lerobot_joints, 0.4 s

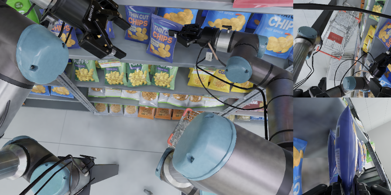R joints 65 -85 119 -108 -16 -86, 564 -113 170, 34 90 -27, -84 42 34, 22. L joints 60 -106 91 -95 -130 52, 350 28 414, -10 -69 -71, 99 -3 -11, 81. Camera 75 -41 840, 31 2 -95, 6 -100 0
{"right_j1.pos": 64.6, "right_j2.pos": -85.1, "right_j3.pos": 118.6, "right_j4.pos": -107.7, "right_j5.pos": -16.4, "right_j6.pos": -85.9, "right_grip.pos": 25, "left_j1.pos": 60.1, "left_j2.pos": -105.8, "left_j3.pos": 91.3, "left_j4.pos": -95.5, "left_j5.pos": -130.4, "left_j6.pos": 51.9, "left_grip.pos": 92}

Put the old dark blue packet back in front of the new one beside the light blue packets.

{"right_j1.pos": 65.8, "right_j2.pos": -85.2, "right_j3.pos": 117.8, "right_j4.pos": -104.5, "right_j5.pos": -16.6, "right_j6.pos": -88.3, "right_grip.pos": 0, "left_j1.pos": 60.1, "left_j2.pos": -105.8, "left_j3.pos": 91.3, "left_j4.pos": -95.5, "left_j5.pos": -130.4, "left_j6.pos": 51.9, "left_grip.pos": 93}
